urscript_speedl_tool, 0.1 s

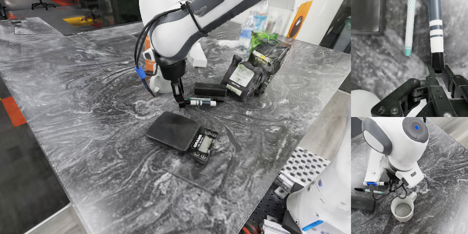R 48 401 549, 29 96 2, 5 0 -100, 17. Camera 420, 4 65 76, 100 -6 0

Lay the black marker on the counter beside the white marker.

speedl(in_tool([0.000, 0.000, 0.000, 0.00, 0.00, 0.00]), a=5)
rq_move(255)
